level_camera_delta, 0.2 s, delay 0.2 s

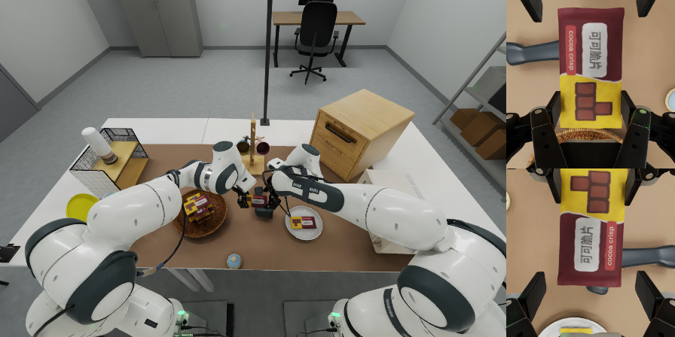R 49 797 497, -41 91 -1, -2 1 100, 87. L -37 803 498, 20 98 -2, -2 -2 -100, 66. Camera 964, -1 76 65, 100 1 0

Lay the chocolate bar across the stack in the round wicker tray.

R554515492500499498501 L435501505500520498460
